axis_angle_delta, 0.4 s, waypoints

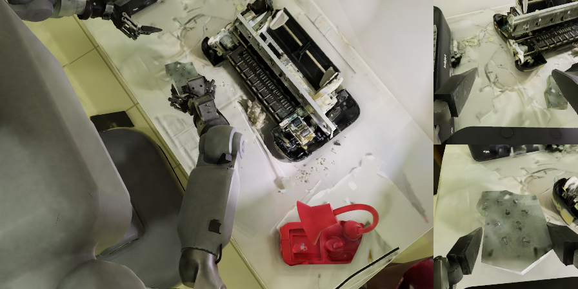R 293 195 55, 7 81 -58, 100 -9 0, 75. L 298 337 185, 79 -21 -58, -26 -96 -2, 88. Camera 168 -204 1103, 10 19 -98, 87 -49 0

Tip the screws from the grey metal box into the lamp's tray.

right position: 0.0 0.0 0.2; rotation: 0.39 -0.64 0.66 0.4; gripper: 3.3
